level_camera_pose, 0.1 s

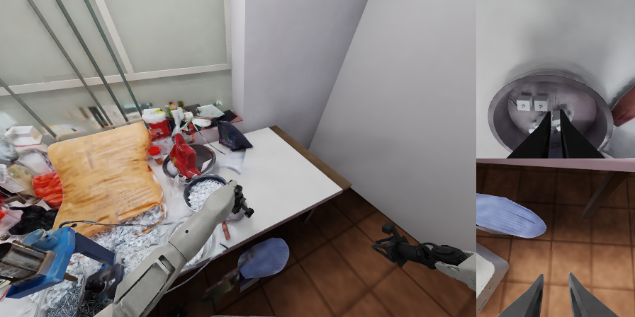R 597 722 227, -26 84 48, 88 -1 48, 30. L -14 784 425, 4 100 3, -63 5 -77, 11. Base. Camera 833, 0 67 74, 100 1 0
R649681307474584548588499548030 L496696356504600503437505423011 B500500500

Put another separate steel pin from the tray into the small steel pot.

L496697357503600503434505425012
